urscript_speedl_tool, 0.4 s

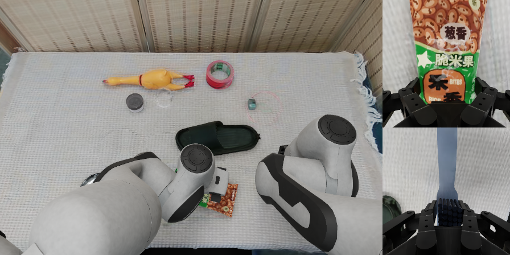R 269 778 203, 0 100 -1, 12 -1 -99, 32. L 11 871 180, 0 100 0, -23 0 -97, 79. Camera 893, 0 91 42, 100 0 0

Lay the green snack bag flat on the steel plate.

speedl(in_tool([0.000, 0.000, 0.000, 0.00, 0.00, 0.00]), a=5) # right
rq_move(254) # right
speedl(in_tool([-0.081, 0.021, -0.076, 0.01, 0.01, -0.06]), a=5) # left
rq_move(52) # left
